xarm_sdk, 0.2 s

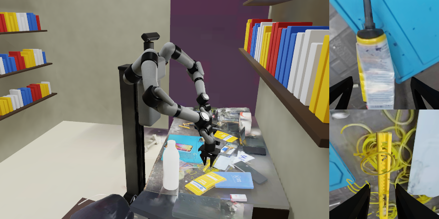R 459 -212 13, -2 -1 -100, 99 -17 -1, 31. L 377 103 14, -3 -7 -100, -91 41 -1, 75. Base. Camera 650 -1327 725, -34 87 -34, 93 37 0
right.set_servo_cartesian([458.8, -211.9, 12.7, -179.2, 0.7, 80.2])
right.set_gripper_position(296)
left.set_servo_cartesian([377.3, 102.9, 14.1, -179.6, -4.5, -114.4])
left.set_gripper_position(712)
base.move(0.0, 0.0, 0.0)

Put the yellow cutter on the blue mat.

right.set_servo_cartesian([459.3, -210.1, 12.5, -179.2, 0.5, 80.4])
left.set_servo_cartesian([377.3, 102.8, 13.8, -179.6, -4.5, -114.4])
left.set_gripper_position(710)
